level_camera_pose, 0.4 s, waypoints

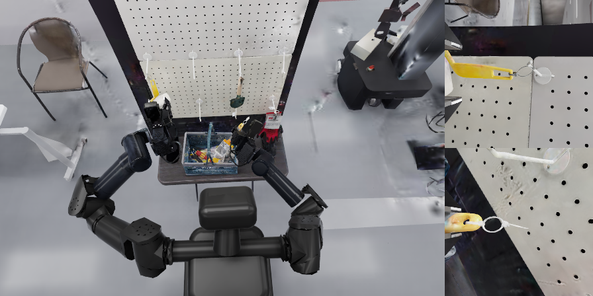R 54 1110 670, -14 51 85, 85 50 -17, 22. L -269 809 621, -23 14 96, 97 -2 23, 53. Camera 1400, -2 89 46, 100 2 0
R513778418486551585585550483022 L433702405477514596597498523053

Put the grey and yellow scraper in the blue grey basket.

R500803418477560577570565470000 L431698405479509597598500521054
